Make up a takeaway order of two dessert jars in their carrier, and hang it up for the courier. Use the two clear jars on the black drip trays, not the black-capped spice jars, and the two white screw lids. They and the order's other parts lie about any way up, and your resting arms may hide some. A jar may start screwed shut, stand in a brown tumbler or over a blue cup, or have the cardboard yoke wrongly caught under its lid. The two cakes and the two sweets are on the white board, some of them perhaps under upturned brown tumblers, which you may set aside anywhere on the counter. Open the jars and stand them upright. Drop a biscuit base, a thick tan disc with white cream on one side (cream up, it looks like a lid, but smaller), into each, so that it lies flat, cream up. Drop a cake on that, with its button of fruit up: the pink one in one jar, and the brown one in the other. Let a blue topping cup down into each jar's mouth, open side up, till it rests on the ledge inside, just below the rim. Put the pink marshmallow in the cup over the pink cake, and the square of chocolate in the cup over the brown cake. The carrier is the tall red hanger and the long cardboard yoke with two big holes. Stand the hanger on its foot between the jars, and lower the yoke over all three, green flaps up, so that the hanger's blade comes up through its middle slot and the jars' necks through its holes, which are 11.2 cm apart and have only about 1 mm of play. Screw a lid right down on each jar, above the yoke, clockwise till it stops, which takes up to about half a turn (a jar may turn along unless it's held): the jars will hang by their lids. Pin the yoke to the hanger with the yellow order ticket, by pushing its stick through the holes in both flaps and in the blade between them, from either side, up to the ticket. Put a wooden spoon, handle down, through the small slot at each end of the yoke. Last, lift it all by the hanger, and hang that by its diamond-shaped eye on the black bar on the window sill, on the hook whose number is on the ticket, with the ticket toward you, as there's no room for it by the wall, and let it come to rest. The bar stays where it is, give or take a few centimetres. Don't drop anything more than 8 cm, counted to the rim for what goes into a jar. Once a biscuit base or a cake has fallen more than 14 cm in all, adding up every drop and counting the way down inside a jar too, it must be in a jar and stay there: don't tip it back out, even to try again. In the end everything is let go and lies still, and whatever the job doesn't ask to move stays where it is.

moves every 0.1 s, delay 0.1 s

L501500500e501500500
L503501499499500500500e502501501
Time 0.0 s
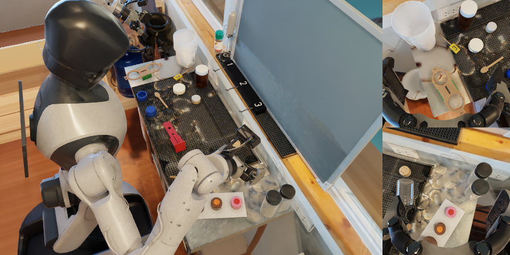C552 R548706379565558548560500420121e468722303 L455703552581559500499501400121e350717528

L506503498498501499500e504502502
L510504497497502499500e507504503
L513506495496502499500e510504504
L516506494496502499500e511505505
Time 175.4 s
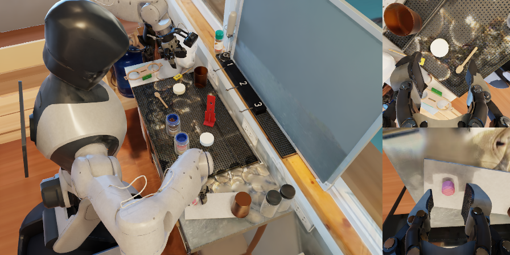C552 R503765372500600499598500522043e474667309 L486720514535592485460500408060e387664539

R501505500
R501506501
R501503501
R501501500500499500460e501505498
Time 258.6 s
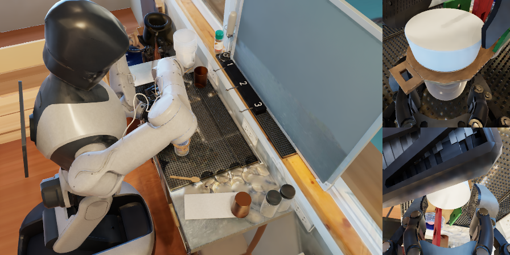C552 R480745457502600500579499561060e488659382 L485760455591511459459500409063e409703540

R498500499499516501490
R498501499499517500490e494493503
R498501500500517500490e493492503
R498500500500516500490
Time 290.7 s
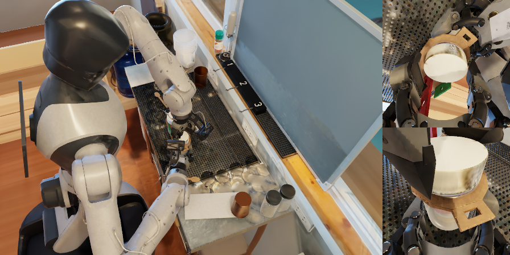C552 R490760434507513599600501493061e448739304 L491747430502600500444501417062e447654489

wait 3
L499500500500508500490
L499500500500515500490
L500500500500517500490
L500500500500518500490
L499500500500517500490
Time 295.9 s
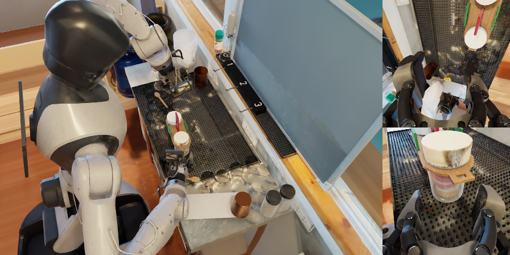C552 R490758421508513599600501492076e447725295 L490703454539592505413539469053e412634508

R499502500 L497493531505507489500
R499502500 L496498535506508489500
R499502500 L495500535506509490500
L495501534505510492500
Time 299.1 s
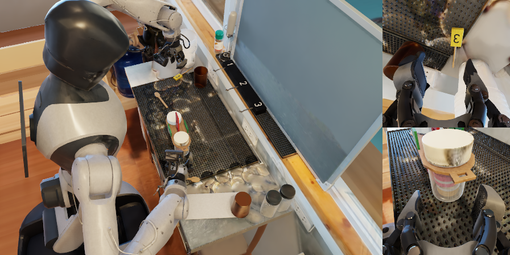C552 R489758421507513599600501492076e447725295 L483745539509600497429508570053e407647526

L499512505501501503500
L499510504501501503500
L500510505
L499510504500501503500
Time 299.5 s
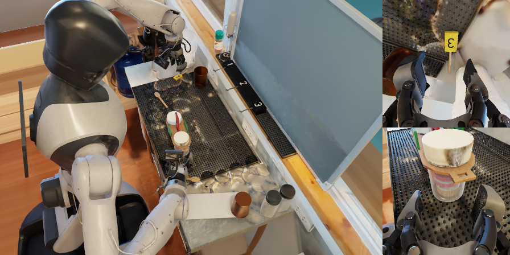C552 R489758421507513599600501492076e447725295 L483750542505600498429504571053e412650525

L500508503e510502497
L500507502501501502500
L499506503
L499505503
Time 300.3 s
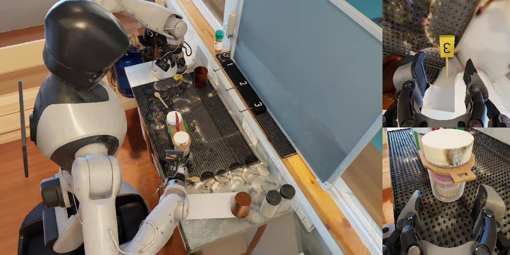C552 R489758421507513599600501492076e447725295 L482755543501600499430501572053e416652525

hold
hold
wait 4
L500510499
L500517499
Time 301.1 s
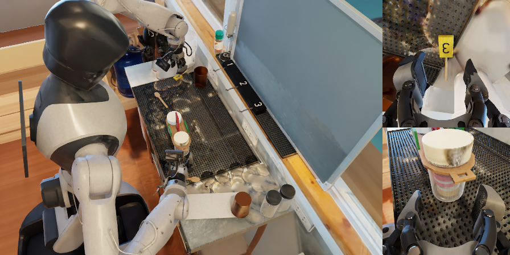C552 R489758421507513599600501492076e447725295 L482756544500600499430500572053e418652525

L499518497500501500500
L500515498
L499513498
L499510499
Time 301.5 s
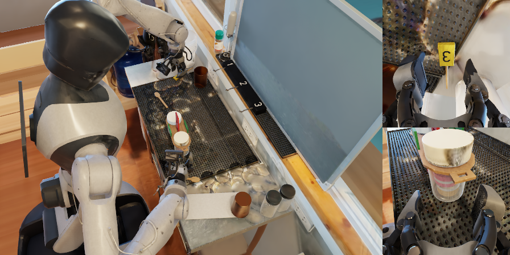C552 R489758421507513599600501492076e447725295 L482762544500600500431500573053e419655525

L500506499
L500505499
L501505499
L501505499
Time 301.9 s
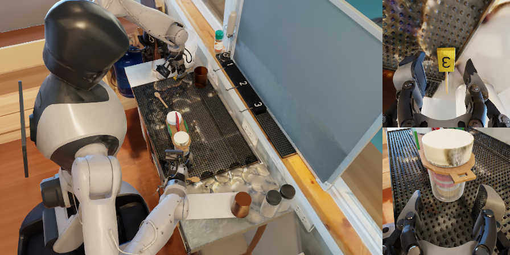C552 R489758421507513599600501492076e447725295 L482765543499600500431500573053e420656526

L501505500
L500505500
L500505500
L500503499500499500460
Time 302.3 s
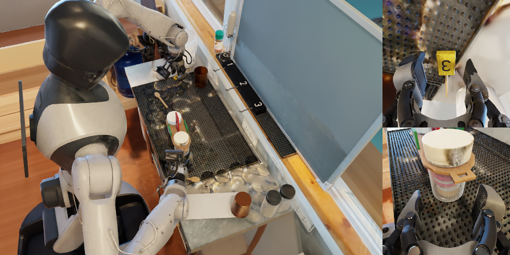C552 R489758421507513599600501492076e447725295 L482767543499600500431500573053e421657526

L500501499500499500460
L501500499500500500460
L501500499500500500476
L501500500500500500476
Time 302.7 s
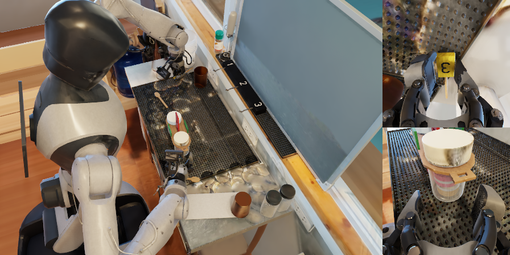C552 R489758421507513599600501492076e447725295 L482768543499600500431500572024e421658526

L500500500500500500476
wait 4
R503497489500500500474 L500485499
R506494477500501500474 L500470499
R505496480499501500483 L502473501
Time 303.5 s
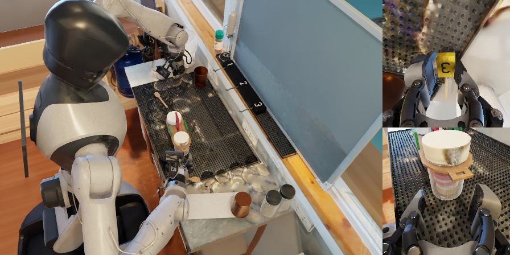C552 R490757418508513599600501492060e448721294 L482764543499600499431500572024e420656526

R510495488496503503492 L497478491499499499490
R520487491496506506494 L492477481498498499490
R514491495497503503500e499491498 L495482485
R516491497496505504500e494501498 L494489481499498499490
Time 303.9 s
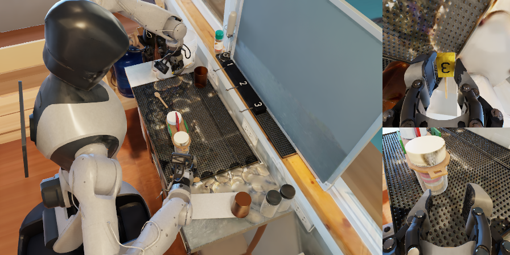C552 R496754413513517598599505486046e451710292 L481755539500600498430501572024e415650524

R526485498495509507500 L490492473498496499490
R531480497496511507500 L489490466497497499490
R531483496495511507500 L489490466497497499490
R532486493494511507500 L489490466498498499490
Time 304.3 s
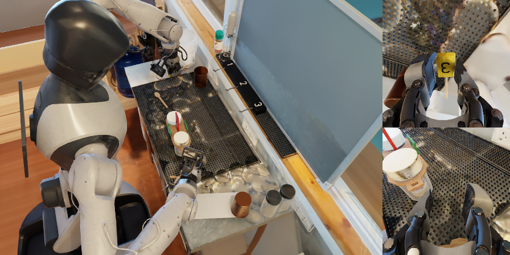C552 R507749412523526594595514472045e450710291 L477752528501600496427504568024e410647524

R533486491494511507500 L489491466498498499490
R532490488494512507500 L489492466497498499490
R533493486493512507500 L489492466497498499490e491487491
R532495485493513508500 L489493466498498499490e494484486
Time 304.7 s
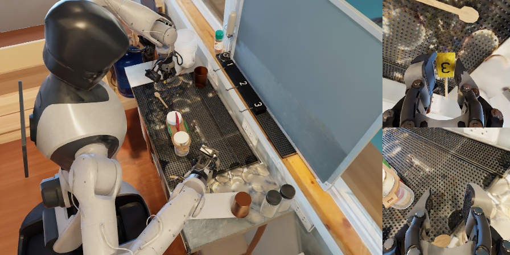C552 R520746407535539585586522454045e451708292 L472749514502600492424507565024e404644523

R531494484492513508500 L488494468499498500490
R526495485491512509500 L487496467
R524494486491513509500 L488496466499499500490
R520494487491513509500 L487496465498499500490e499483480
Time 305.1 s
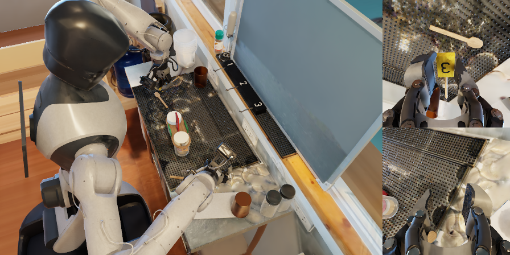C552 R532746400544554571571527435045e457703293 L467747500502599490422508562024e402639519

R516494488491512510500 L488497466e501480474
R512495490491511510500 L487498470500500500490
R509495492491511510500 L487498468499500500490
R503495494491511511500 L487498466499499501490e502486478
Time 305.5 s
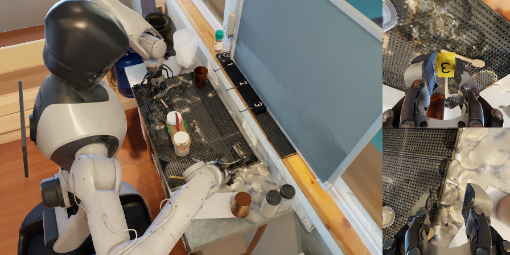C552 R537745395546570555552528420045e464694296 L462746486503599487421510561024e402633512

R499495495491511511500e518480512 L488498466499499501490e503485474
R494495497491511511500e517482513 L488498468
R489498499492510512500 L488498468499500500490
R484498500491510513500 L487498467
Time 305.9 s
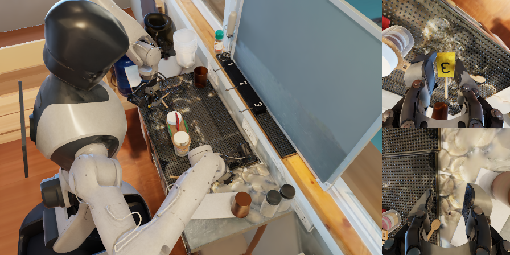C552 R536744392540584537532525409045e471685301 L458745472502599485420510559024e403629504

R482497501491510513500 L487498467499500500490
R478500504491509512500 L487498467499500500490
R475503504491509513500 L488498467499501500490
R472508506492509513500 L489499467499504500490
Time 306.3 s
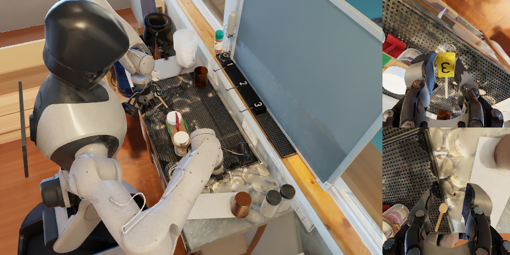C552 R527745392526594521512518402045e477676308 L453744458502598483419512558024e404626496

R475509504491509510500 L490499466499507500490
R474512502490508509500 L491499468500512498490
R474514503491507509500e504464539 L493500470500516497490
R486509501494503505500 L496500482500511498490
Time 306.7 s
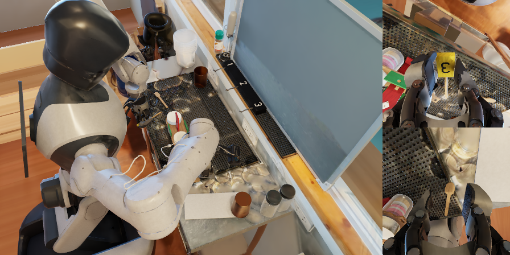C552 R515750395509599509496509400045e479659321 L449744445501598482427514568024e406624490

R489507500495503504500 L498500488500510499490
R485508503495505505500e503487522 L500500489500512498490
R483510504495504506500e502484526 L500501488499511498490
R491506500496502503500 L500500492499507499490e508503504
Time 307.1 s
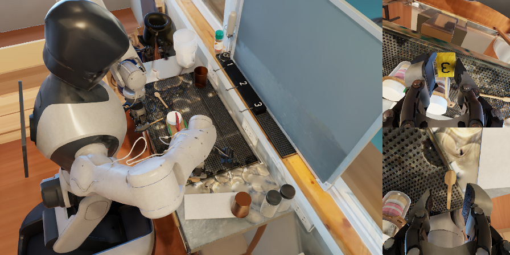C552 R507754396500600502490502401045e481653330 L448744440501598482440515579024e408624488

R499502499 L500500491500509499490
Re493485514 L501500489500512498490
Re491481518 L500500489500512498490
R502499497 L500500494500507499490
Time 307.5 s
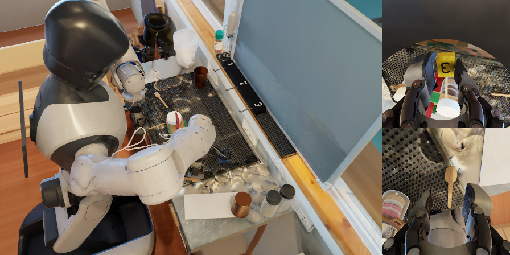C552 R506755397498600501489500401045e480649335 L448745436500598482453516587024e411625489

L501500495500505499490
Re491486515 L501500494500506499490
Re489482520 L500500493500507499490
R502498497 L500500494500506499490e507503503
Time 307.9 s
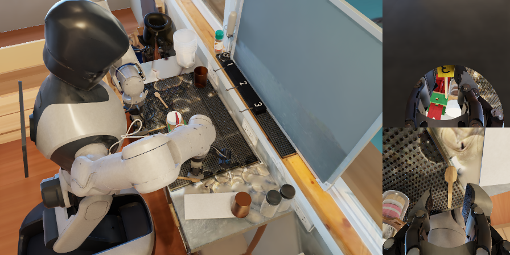C552 R506755397498600501489500401045e478645340 L448745434500598482461517591024e413626488

R501499499 L501500494500506499490e507504503
Re491489515 L501500494499506499490
Re489487519 L501500496499504500490
R502498497
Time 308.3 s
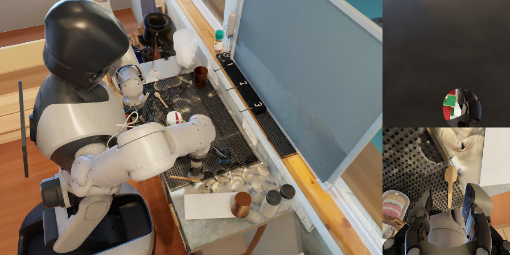C552 R506755397498600500489500401045e475641345 L448745432500598482469517594024e415627489

R501499499
hold
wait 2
L502499500
L504499501
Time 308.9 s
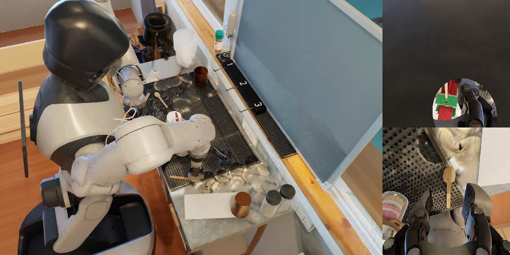C552 R506755396499600499489499401045e474639347 L448745432499598481470517594024e415627489

L505500501500499500490
L506500502
L508501503
L509501504
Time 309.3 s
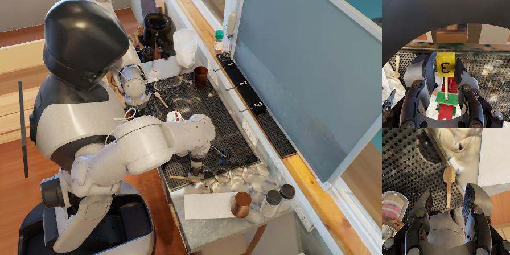C552 R506755396499600499489499401045e474639347 L450745432500598481470518594024e416628489

L509501503
L508501503500499499490
L506501503
L503500502
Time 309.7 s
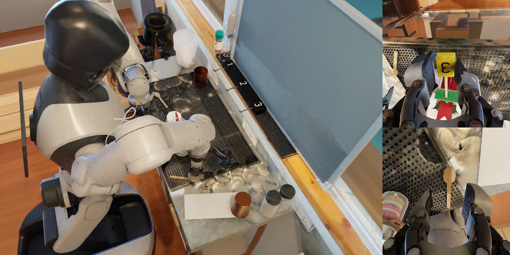C552 R506755396499600499488499401045e474639347 L454745433500598482469518593024e417628490

L504500501
L505500501
L505500502
L505501502
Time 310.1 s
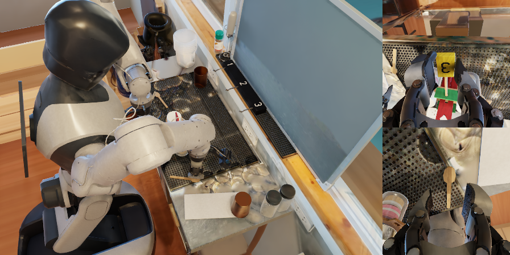C552 R506755396499600499488499401045e474639347 L455745434501598481469518593024e418629490

L504501501
hold
hold
hold
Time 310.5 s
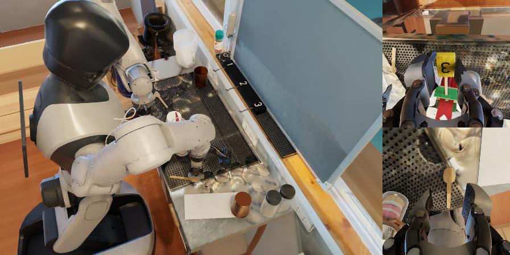C552 R506755396499600499488499401045e474639347 L456745434501598481469518593024e419629490

hold
L505502501501500498490
L509503502501500497490
L507502502
L507502502
L507502502500499499490
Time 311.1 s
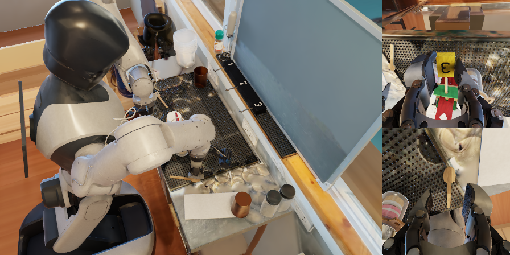C552 R506755396499600499488499401045e474639347 L459746435503598482469518594024e419629489

L506501501
L503500501
L503500501500500499490
L504501501
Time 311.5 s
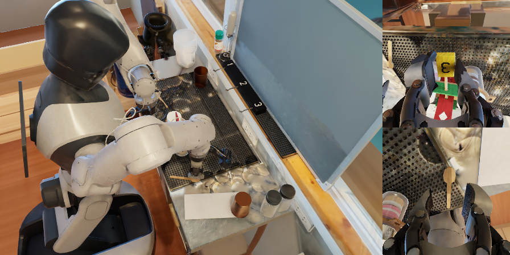C552 R506755396499600499488499401045e474639347 L461747435504598483469518593024e420630489

L505501502501500499490
L505501502
L503501501
hold
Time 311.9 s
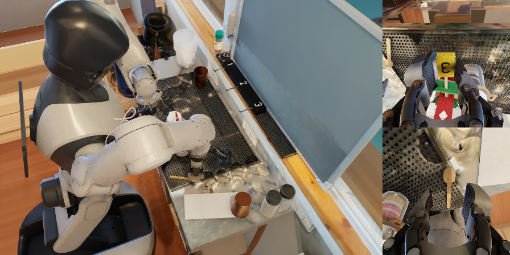C552 R506755396499600499488499401045e474639347 L463747436505598483469518594024e421630489

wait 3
L507500502
L512500505
L513500505
L511501504
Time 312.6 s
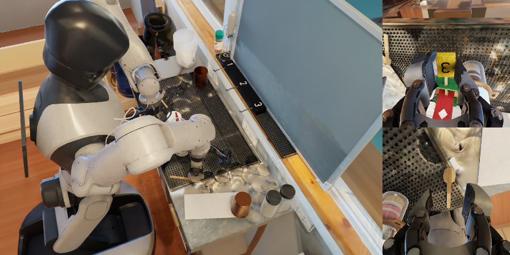C552 R506755396499600499488499401045e474639347 L466747437505598483469517594024e422631489

L507501502
L506500502
L506500502
L506500502
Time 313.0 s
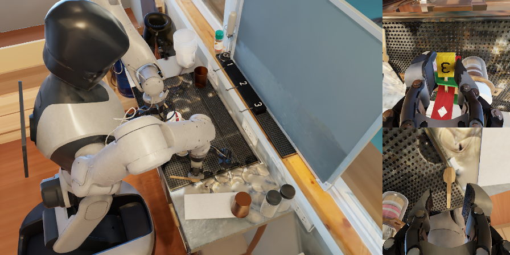C552 R506755396499600499488499401045e474639347 L469747438505598483469517594024e423631489

L503500501
L503500501
L504500502
L505500502
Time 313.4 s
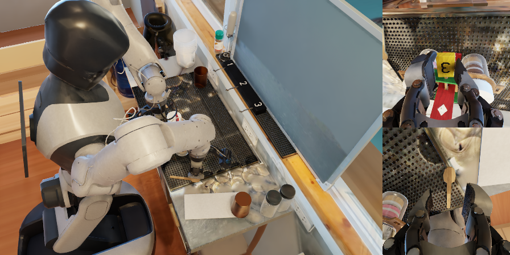C552 R506755396499600499488499401045e474639347 L471747439505598483469517594024e424632489

L505500502
L503500501
L502500501
hold
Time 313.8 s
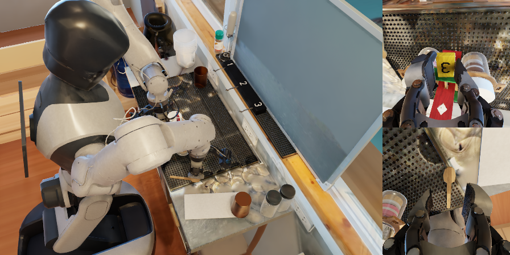C552 R506755396499600499488499401045e474639347 L472747439505598483469517594024e425632489

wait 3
L500500500500500499514
L500500500500500499514
L499500500500500500512
hold
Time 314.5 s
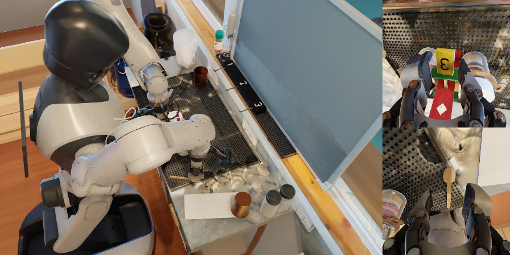C552 R506755396499600499488499401045e474639347 L473747439506598484469517594035e425632489

hold
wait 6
R499511499 L499490501
R497521498500502500500 L498482503
R494519496 L501485502
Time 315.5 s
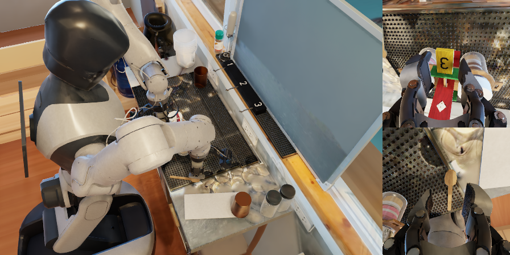C552 R507757397500600500488500401045e475640348 L472745440505598483469517593036e423632490

R495513497 L501486502
R498510499e502500510 L500485502
R497510498e501499511 L502485502
R498508497 L502488502
